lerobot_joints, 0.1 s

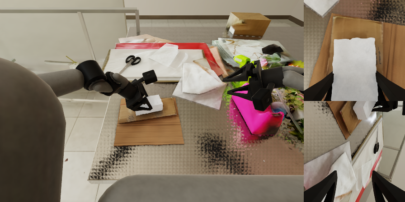R joints -31 97 -36 -126 -27 -39 -5, 438 -188 166, 39 72 -57, 26 51 82, 48. L joints -44 62 -56 -119 34 29 -36, 465 77 53, 15 -63 -76, -97 -23 0, 49. Torso joints 708. Base. Camera 65 60 482, 69 0 -72, 1 -100 0
{"right_j1.pos": -31.5, "right_j2.pos": 97.5, "right_j3.pos": -36.4, "right_j4.pos": -125.8, "right_j5.pos": -26.9, "right_j6.pos": -39.0, "right_j7.pos": -5.3, "right_grip.pos": 53, "left_j1.pos": -44.4, "left_j2.pos": 62.4, "left_j3.pos": -55.7, "left_j4.pos": -119.2, "left_j5.pos": 34.0, "left_j6.pos": 29.4, "left_j7.pos": -36.3, "left_grip.pos": 55, "t1.pos": 708.3, "forward.pos": 0.0, "left.pos": 0.0, "turn_left.pos": 0.0}

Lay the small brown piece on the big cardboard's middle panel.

{"right_j1.pos": -31.5, "right_j2.pos": 97.5, "right_j3.pos": -36.4, "right_j4.pos": -125.8, "right_j5.pos": -26.9, "right_j6.pos": -39.0, "right_j7.pos": -5.3, "right_grip.pos": 55, "left_j1.pos": -43.7, "left_j2.pos": 61.9, "left_j3.pos": -55.9, "left_j4.pos": -118.3, "left_j5.pos": 33.1, "left_j6.pos": 28.8, "left_j7.pos": -36.2, "left_grip.pos": 94, "t1.pos": 708.3, "forward.pos": -0.1, "left.pos": 0.0, "turn_left.pos": 0.0}
